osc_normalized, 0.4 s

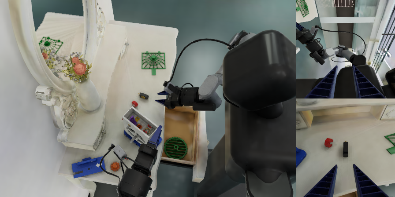R 318 -282 52, 85 -18 -49, -19 -98 4, 38. L 287 28 375, -22 -98 0, 0 0 100, 36. Camera 280 334 1124, 7 -49 -87, -99 -14 0

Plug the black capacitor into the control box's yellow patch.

[0.048, -0.018, -0.041, 0.034, -0.004, -0.029, 0.27, 0.000, 0.000, 0.000, 0.000, 0.000, 0.000, 0.30]
